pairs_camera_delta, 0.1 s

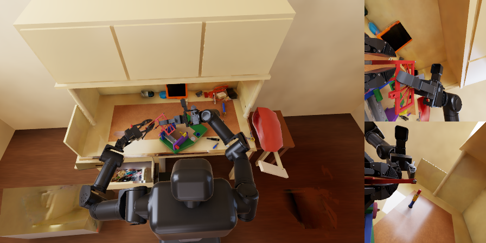R -136 11 1262, -97 17 19, 19 0 98, 7. L -195 8 1259, 75 -55 36, 62 77 -12, 22. Camera 1249, -1 -55 -83

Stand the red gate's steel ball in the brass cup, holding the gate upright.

R: position x=+0 y=+0 z=+0 rotation rx=+0.1 ry=+0.0 rz=+0.0 grip=-7 | L: position x=-18 y=+13 z=-9 rotation rx=+0.0 ry=+0.1 rz=+0.0 grip=+1
